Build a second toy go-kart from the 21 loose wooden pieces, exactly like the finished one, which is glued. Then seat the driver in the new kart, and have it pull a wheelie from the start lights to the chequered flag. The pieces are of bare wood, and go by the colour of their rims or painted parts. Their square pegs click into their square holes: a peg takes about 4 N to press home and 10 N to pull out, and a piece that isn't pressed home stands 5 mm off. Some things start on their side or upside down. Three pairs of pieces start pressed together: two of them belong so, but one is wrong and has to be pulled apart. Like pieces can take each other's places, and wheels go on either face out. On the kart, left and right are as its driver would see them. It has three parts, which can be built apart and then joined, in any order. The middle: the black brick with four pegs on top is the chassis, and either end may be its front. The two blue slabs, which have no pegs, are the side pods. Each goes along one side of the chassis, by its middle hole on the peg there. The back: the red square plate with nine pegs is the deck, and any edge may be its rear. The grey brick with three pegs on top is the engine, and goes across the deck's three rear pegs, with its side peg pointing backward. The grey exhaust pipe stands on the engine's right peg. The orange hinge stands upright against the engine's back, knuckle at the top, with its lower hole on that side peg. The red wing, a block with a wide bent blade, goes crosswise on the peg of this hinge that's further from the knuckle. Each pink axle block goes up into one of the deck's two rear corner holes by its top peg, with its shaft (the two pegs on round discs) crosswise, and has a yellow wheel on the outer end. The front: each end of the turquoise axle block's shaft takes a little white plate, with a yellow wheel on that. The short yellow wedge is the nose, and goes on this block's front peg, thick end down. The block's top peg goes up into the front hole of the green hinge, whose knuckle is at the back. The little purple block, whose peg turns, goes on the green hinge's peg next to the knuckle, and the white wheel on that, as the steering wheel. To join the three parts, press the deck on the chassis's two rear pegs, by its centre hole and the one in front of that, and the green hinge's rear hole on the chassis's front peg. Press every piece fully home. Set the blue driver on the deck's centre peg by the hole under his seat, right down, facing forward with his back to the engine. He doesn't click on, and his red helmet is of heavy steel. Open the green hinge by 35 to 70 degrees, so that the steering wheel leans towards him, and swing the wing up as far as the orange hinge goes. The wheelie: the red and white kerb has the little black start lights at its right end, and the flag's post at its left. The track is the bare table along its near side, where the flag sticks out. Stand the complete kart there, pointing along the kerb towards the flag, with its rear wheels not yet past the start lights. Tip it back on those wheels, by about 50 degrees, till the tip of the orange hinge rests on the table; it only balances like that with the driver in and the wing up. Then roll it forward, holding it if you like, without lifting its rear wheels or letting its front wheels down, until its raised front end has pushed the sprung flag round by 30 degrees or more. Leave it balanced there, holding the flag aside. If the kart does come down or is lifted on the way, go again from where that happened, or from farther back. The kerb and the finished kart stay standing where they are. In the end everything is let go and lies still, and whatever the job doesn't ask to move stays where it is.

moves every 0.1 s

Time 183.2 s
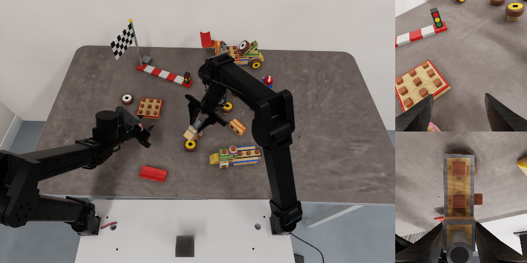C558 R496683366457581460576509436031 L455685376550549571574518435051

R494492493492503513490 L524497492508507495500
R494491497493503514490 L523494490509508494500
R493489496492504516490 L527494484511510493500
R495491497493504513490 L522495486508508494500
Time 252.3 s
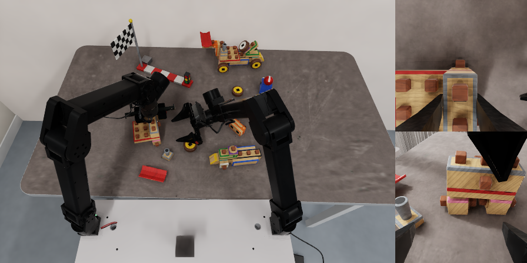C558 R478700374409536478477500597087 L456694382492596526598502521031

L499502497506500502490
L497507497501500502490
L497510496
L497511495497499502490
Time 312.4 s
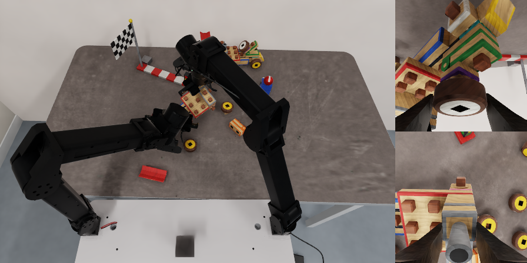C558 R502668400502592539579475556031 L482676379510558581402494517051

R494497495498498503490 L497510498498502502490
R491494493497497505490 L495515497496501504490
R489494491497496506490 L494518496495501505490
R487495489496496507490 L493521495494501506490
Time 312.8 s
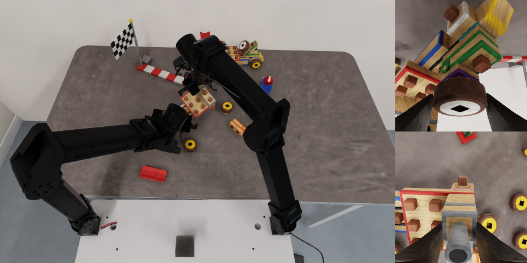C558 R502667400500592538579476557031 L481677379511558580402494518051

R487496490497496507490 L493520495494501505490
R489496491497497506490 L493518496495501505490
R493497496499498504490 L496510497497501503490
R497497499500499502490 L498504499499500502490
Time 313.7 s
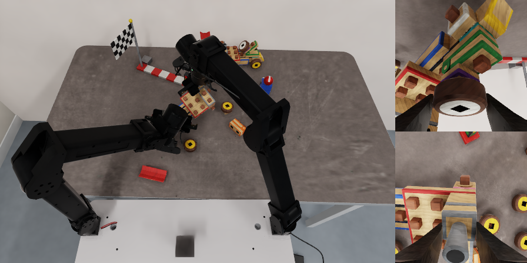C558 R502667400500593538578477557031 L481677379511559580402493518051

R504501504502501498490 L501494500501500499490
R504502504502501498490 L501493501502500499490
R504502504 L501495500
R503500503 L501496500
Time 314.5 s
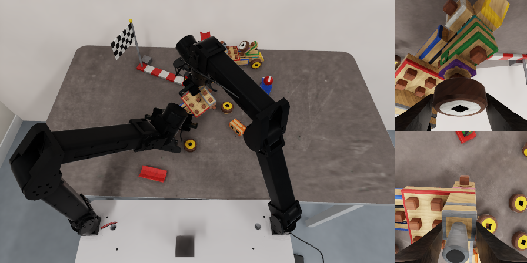C558 R502668400502592539578475557031 L482676379512557581402494518051

R502499502
hold
hold
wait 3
R499500500 L500496499
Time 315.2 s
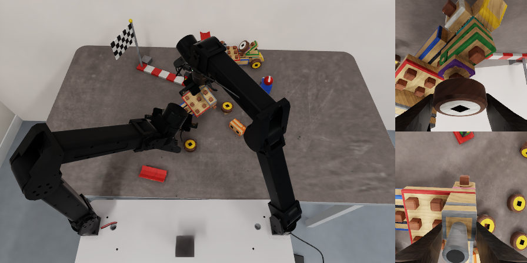C558 R503668401502592539579474556031 L482675379511557581402494518051

R498500499 L500494497
R498499499 L499493496
R499499499499500501490 L498496496
L498497496
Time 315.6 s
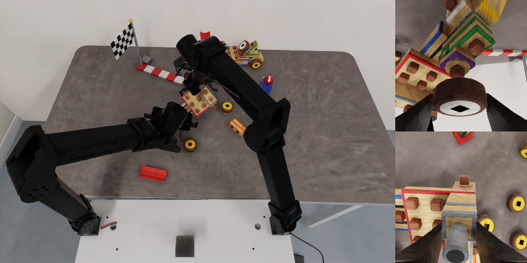C558 R503667401502592540579474556031 L482673378512556582402494518051

R498501498 L499496496
R498502498 L499496496
R498502499 L499498498
R499501499
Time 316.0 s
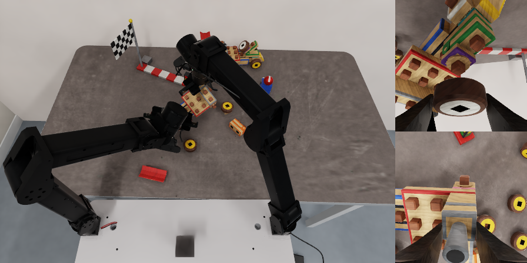C558 R503667401501592539579475556031 L482671377512556582402493519051

L499501499
L499502499
L499502499
hold
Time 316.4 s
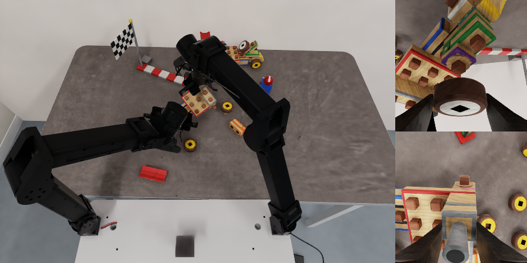C558 R503667400501592539579475557031 L482671377512557582402494518051

hold
hold
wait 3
L501501500503502501490
L502503499505503502490
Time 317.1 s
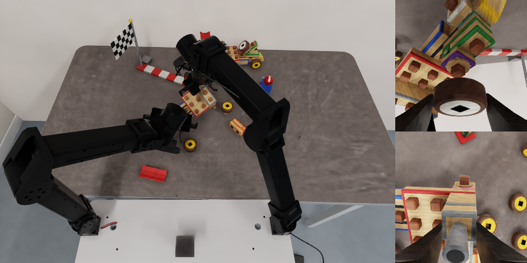C558 R502667400501592539579475557031 L482672377512556582402493519051

L503503501505503501490
L503503504503502500490
L502504505
L501506505
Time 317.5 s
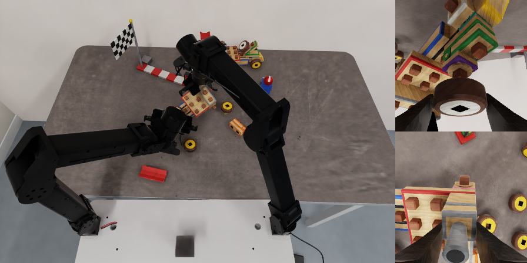C558 R502667400501592539579475557031 L482674377513553584402492520051

L502506504
L502504503
L502502502
L502501501
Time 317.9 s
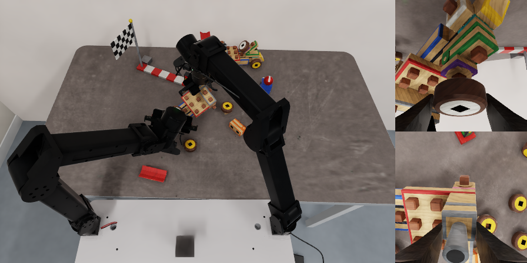C558 R502667400501592539579475557031 L482675378513553584402492520051

L502501500
L502501500
L502500500
hold
hold
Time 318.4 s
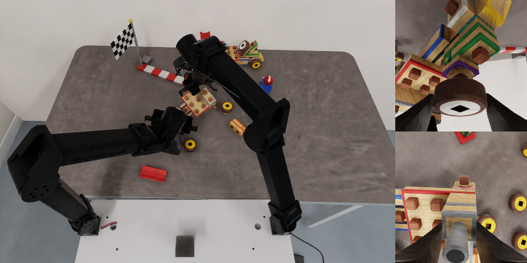C558 R502667400501592539579475557031 L482675378513553584403492521051

hold
hold
L500501502
L499502502500499500490
L499502502
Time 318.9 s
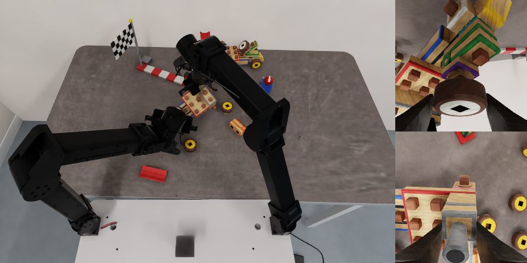C558 R502667400501592539579475557031 L482676378513553584403491521051

L500501502
L500501502499499501490
L500501501
L499503500
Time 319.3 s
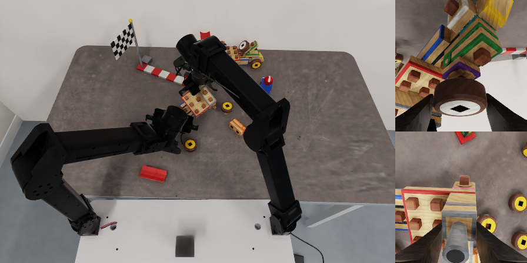C558 R502667400501592539579475557031 L483676379513554583403491521051

L498504501
L498504501
L498505501
L498504500
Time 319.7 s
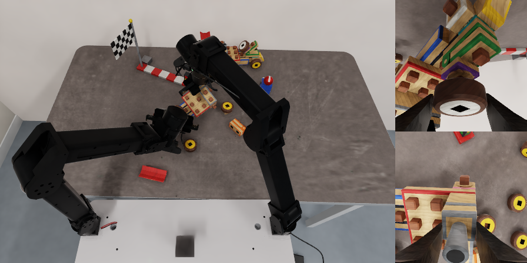C558 R503667401502592539579474556031 L483676380513553584403491520051

L498503500
L498503500
L498503499
L498503499
L498503499
L499502500
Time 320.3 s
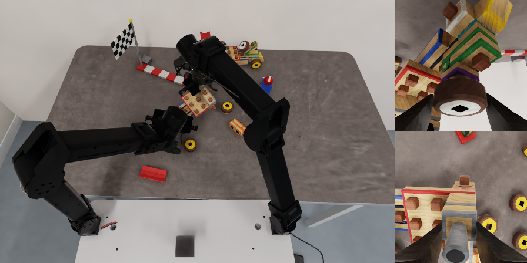C558 R502668400501592538579476557031 L482677380512554583403491520051

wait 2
R499499499 L499502499499500500490
R498499498500499501490 L499504499
R495497494498498502490 L497510498497501502490
R491496491497497504490 L495516497495501504490
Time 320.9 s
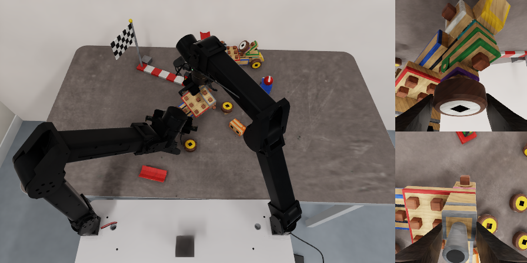C558 R502667400501592538579476557031 L482678380512555583403491520051

R490495490497497505490 L494518497495501504490
R487496488496496507490 L492521496494500505490
R488496489496496506490 L493519496494500505490
R488496489496496506490 L493518496495501504490
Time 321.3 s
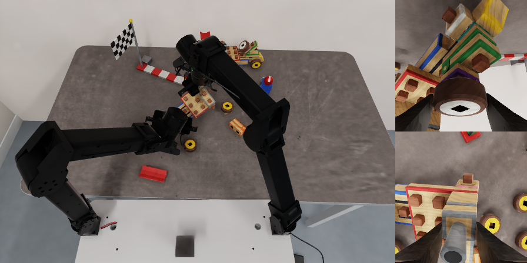C558 R501668399499593537578478558032 L481680380511556582403490520051

R494496495499498503490 L496509497497501502490
R497497499500499501490 L499503499498500501490
R500498501501500500490 L500500499499500500490
R502499503502501499490 L500499500500500500490
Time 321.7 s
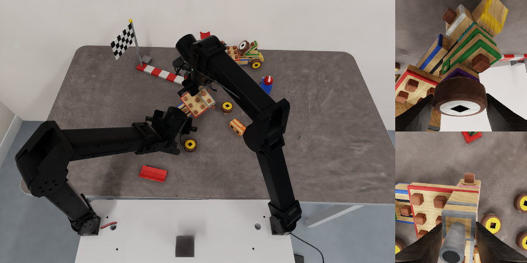C558 R501667399499593537578478558032 L481680380511556582403490520051

R501500503
R502499504 L501498499500501499490
R504500505502501498490 L502495500501501499490
R505501505502502498490 L503493500502500498490
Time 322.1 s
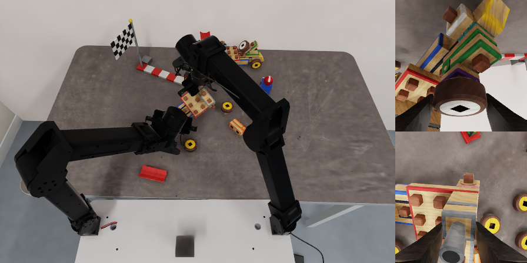C558 R501667399500593537578477558032 L482680380512556582403490520051

R506501506503502497490 L503492501502500498490
R505501506503502497490 L502492501
R505500505502502498490 L502493501
R505500504 L502494501
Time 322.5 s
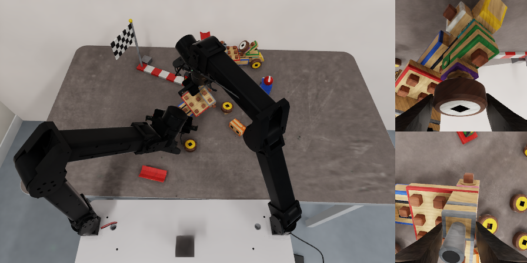C558 R502667400501592538578475557032 L482678380512555583403491520051

R503501503 L501496501
R503501503 L501497500
R502501503 L501497500
R502501502 L500497501
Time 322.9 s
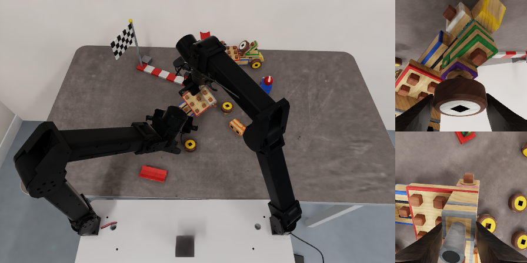C558 R503667400502592539579475556032 L482678380512555583403491521051

R501501502 L500497501
L500498501
hold
hold
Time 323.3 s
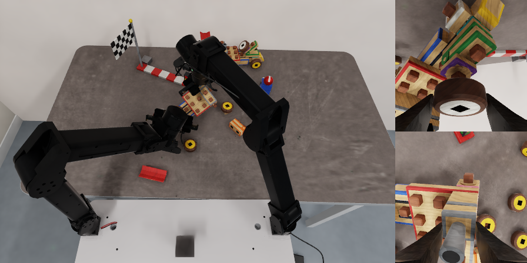C558 R503668401502592539579474556032 L482678380513554583402491520051

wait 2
R499499500 L500497498
R499499499 L500494496
R499500498500499500490 L499493495
R499500498 L499496496
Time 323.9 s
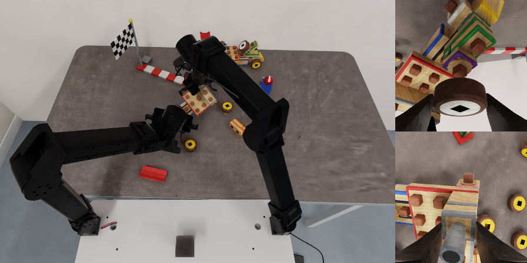C558 R503668401502592539579474556032 L482675379513553584402492520051

R499499498 L499497496
R499498498 L499496496
R499498498 L499496496
R499498498 L499498498
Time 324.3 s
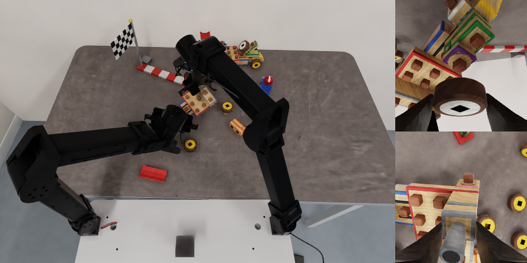C558 R503668401502592539579474556032 L482673378513554584402491520051

hold
hold
hold
hold
L500502500504503500490
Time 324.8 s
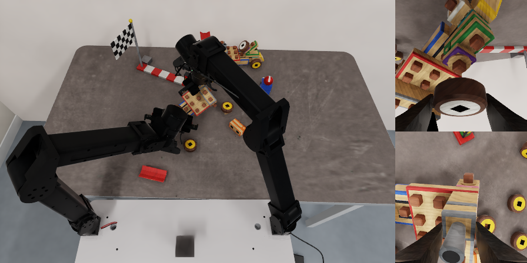C558 R502667401502592540579474556032 L482673378513553584403491520051

L500503500509506501490
L502504503507505501490
L504502506504503500490
L503505506
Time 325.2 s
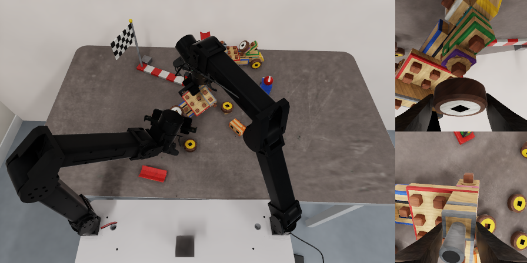C558 R502667401502592539579474556032 L482675379516547587403489523051

L502508504
L502508504
L502507504
L502506503
